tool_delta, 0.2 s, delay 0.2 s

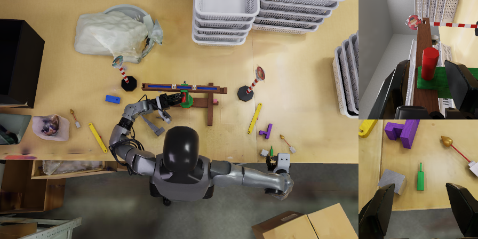R 438 1287 108, 4 70 72, 100 1 -6, 59. L 15 1115 339, 97 -6 23, 7 100 -1, 40. Camera 1340, 0 98 22, 100 0 0

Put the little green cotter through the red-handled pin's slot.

R484503525496500503464 L500500500500500500501
